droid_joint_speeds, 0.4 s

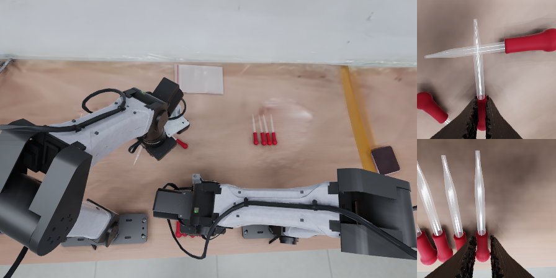R joints 82 84 40 -47 -10 84, 0 -14 16, -18 0 -98, -6 -100 1, 17. L joints -29 91 47 -46 1 17, 209 100 15, -1 -1 -100, -73 -68 1, 9. Camera -5 29 717, 32 -9 -94, -4 -100 9

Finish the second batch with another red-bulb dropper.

[-0.17, -0.11, 0.32, -0.45, 0.05, -0.32, 0.82, 0.20, -0.21, 0.30, -0.50, -0.01, -0.21, 0.98]
